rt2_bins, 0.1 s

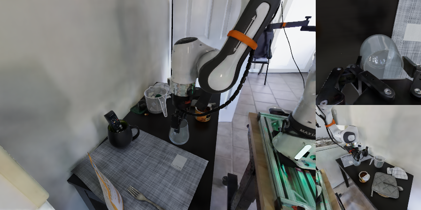R 430 84 93, 0 0 -100, 10 100 0, 74. Camera 315 571 530, 34 -76 -55, -92 -38 -4

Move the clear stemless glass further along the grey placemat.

0 128 128 139 128 128 128 148
